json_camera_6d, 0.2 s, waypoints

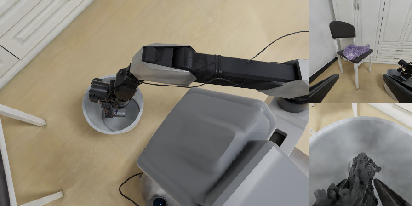R -143 11 920, -24 21 95, -1 -98 22, 49. L -151 382 466, -77 -41 49, 55 -81 19, 89. Camera 1117, 0 -22 -97
{"right": {"position": [-0.143, 0.011, 0.920], "rotation": [-0.970, -0.046, -0.237, -0.006, -0.976, 0.216], "gripper": 0.049}, "left": {"position": [-0.151, 0.382, 0.466], "rotation": [-0.314, -0.420, -0.852, 0.554, -0.810, 0.194], "gripper": 0.089}}

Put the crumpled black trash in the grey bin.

{"right": {"position": [-0.142, 0.015, 0.943], "rotation": [-0.969, -0.049, -0.242, -0.006, -0.975, 0.221], "gripper": 0.008}, "left": {"position": [-0.151, 0.382, 0.466], "rotation": [-0.314, -0.420, -0.852, 0.554, -0.810, 0.194], "gripper": 0.089}}
